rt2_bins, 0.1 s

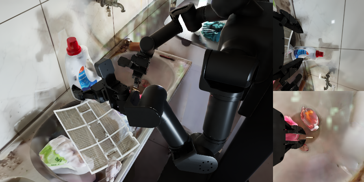R 476 -89 -94, 19 -22 -96, 10 -97 24, 21. L 480 325 284, 93 -27 -26, -27 -96 1, 105. Camera 1 770 868, 34 -60 -72, -87 -49 0

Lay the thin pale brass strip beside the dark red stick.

0 128 127 126 128 128 128 203 128 128 128 128 128 128 0
